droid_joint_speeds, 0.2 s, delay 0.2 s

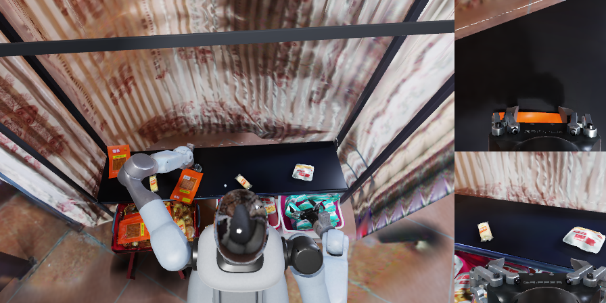R joints -113 75 71 136 20 -32 -39, 298 -311 184, 77 26 -58, 31 -95 -2, 103. L joints -36 -57 110 -74 -125 32 -10, 575 249 10, 21 -7 -98, -32 -95 0, 66. Camera -150 21 1424, 52 2 -86, 0 -100 -2

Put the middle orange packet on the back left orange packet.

[0.00, 0.00, 0.00, 0.00, 0.00, 0.00, 0.00, 0.00, 0.00, -0.01, 0.01, 0.00, -0.01, 0.00, 0.01, 0.37]
